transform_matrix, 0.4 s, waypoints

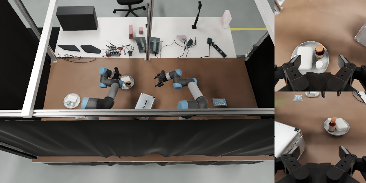R 533 -33 234, -2 79 -62, 100 3 -1, 85. L 586 319 209, 17 -59 -79, -96 -29 1, 80. Camera -493 146 2055, 45 0 -89, 1 -100 0
right matrix: -0.012 1.000 -0.024 0.533 0.619 0.027 0.785 -0.033 0.786 -0.005 -0.619 0.234; gripper: 0.085
left matrix: 0.233 -0.957 0.171 0.586 -0.753 -0.289 -0.591 0.319 0.616 0.009 -0.788 0.209; gripper: 0.080

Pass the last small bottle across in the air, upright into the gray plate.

right matrix: -0.012 1.000 -0.023 0.533 0.618 0.026 0.786 -0.033 0.786 -0.005 -0.618 0.234
left matrix: 0.232 -0.957 0.173 0.587 -0.753 -0.289 -0.590 0.320 0.615 0.007 -0.788 0.215; gripper: 0.085
